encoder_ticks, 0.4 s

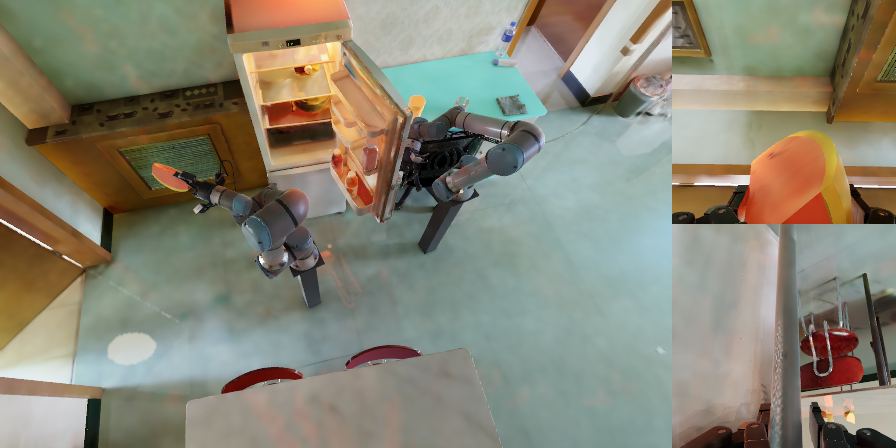R joints 103 -113 140 -77 -42 -137, 68 -91 179, -59 64 -50, -74 -67 1, 33. L joints 106 -100 146 -226 -65 -90, 353 808 395, 75 66 -1, -1 0 -100, 76. Camera -668 588 1579, 42 -20 -88, -43 -90 0
3223,764,3638,1173,1576,487,33,3258,911,3715,-523,1308,1029,76

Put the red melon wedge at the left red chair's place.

3223,764,3638,1173,1576,487,33,3298,896,3709,-504,1280,1029,75
